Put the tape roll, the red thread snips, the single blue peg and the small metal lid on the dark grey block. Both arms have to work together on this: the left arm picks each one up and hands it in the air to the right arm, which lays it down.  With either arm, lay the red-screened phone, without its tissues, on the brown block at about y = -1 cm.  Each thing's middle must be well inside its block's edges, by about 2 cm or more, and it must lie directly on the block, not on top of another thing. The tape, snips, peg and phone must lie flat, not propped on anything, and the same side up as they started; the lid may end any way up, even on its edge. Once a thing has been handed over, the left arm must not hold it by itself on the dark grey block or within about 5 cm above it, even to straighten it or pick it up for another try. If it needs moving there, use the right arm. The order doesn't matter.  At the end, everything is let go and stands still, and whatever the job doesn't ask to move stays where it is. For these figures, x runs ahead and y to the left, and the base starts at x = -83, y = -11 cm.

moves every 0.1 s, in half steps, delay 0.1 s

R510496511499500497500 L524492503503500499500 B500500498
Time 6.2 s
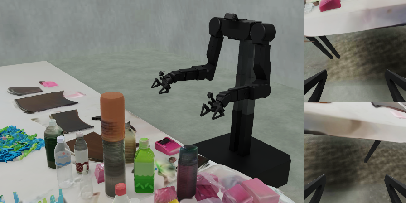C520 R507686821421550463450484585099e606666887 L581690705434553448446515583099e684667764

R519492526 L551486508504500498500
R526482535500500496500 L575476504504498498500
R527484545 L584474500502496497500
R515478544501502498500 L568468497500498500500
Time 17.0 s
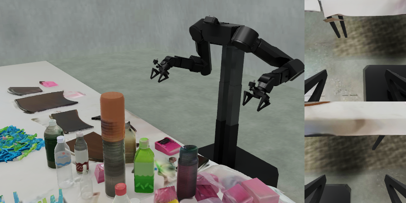C520 R505666818439570463448500585099e599650877 L632661670446577466447500585099e718619736

B519507500
B519507500
B519507500
B520507500
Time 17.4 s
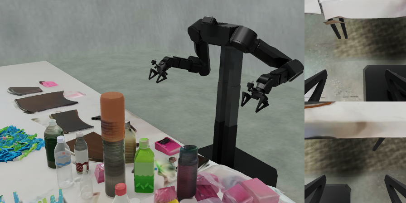C520 R502666814439570463448500585099e595650874 L629661666446577466447500585099e715619732

B520508500
B520508500
B519508500
B519507500
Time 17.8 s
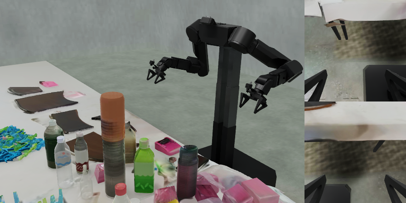C520 R499666810439570463448500585099e592650870 L626661662446577466447500585099e712619728

B519507500
B519507500
B519507500
B520507500
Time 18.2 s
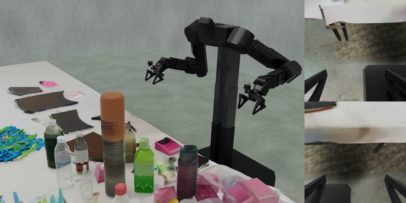C520 R496666806439570463448500585099e589650866 L623661658446577466447500585099e708619725

B520507500
B520508500
B520508500
B519508500
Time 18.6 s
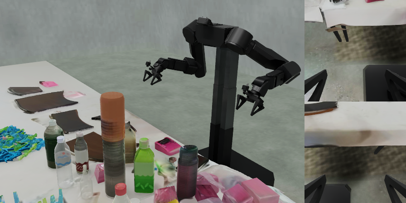C520 R492666802439570463448500585099e586650862 L620661654446577466447500585099e705619721

B519507500
B519507500
B519507500
B519507500
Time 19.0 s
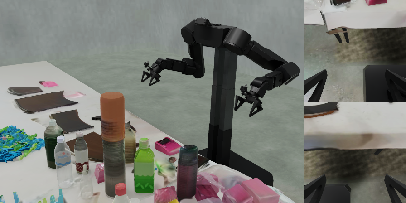C520 R489666799439570463448500585099e583650858 L616661651446577466447500585099e702619717

B519508500
B520508500
B520508500
B520507500
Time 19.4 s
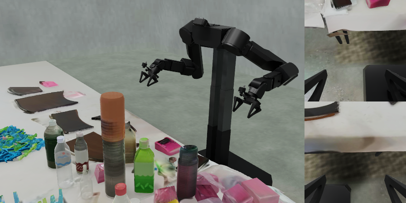C520 R486666795439570463448500585099e580650855 L613661647446577466447500585099e699619713

B520507500
B519507500
B519507500
B519507500
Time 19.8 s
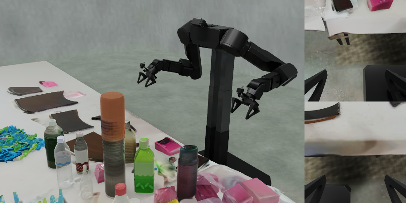C520 R483666791439570463448500585099e576650851 L610661643446577466447500585099e696619709

B519507500
B519507500
B519508500
B519508500
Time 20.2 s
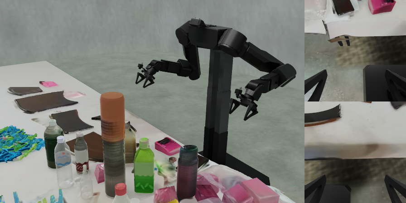C520 R480666787439570463448500585099e573650847 L607661639446577466447500585099e693619706

B520508500
B520507500
B520507500
B520507500
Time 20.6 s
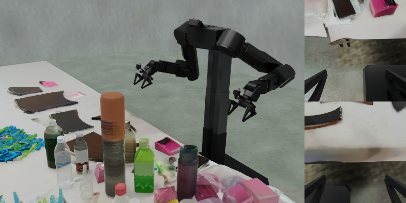C520 R477666783439570463448500585099e570650843 L604661635446577466447500585099e689619702

B519507500
B519508500
B519508500
B519508500
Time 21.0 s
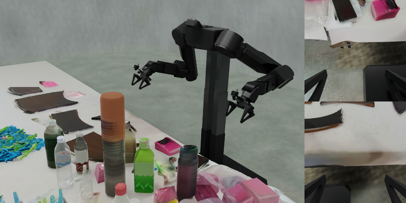C520 R473666780439570463448500585099e567650839 L601661632446577466447500585099e686619698

B519507500
B520507500
B520507500
B520507500
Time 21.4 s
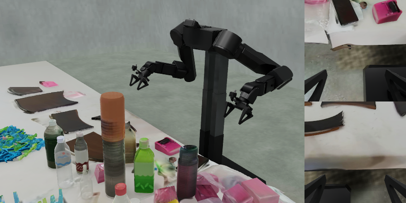C520 R470666776439570463448500585099e564650836 L597661628446577466447500585099e683619694

B520507500
B519507500
B519508500
B519508500
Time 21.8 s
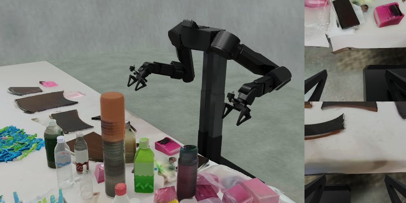C520 R467666772439570463448500585099e560650832 L594661624446577466447500585099e680619690

B519508500
B519507500
B520507500
B520507500
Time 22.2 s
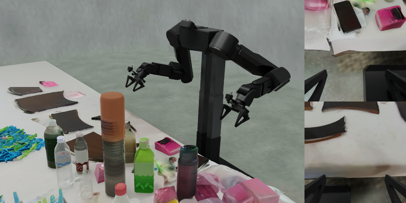C520 R464666768439570463448500585099e557650828 L591661620446577466447500585099e677619686

B520507500
B519508500
B519508500
B519508500
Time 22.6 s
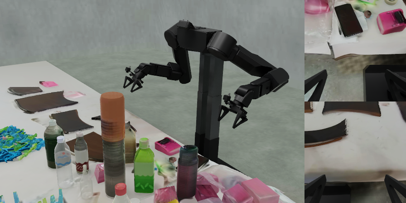C520 R461666764439570463448500585099e554650824 L588661616446577466447500585099e673619683

B519507500
B520507500
B520507500
B520507500
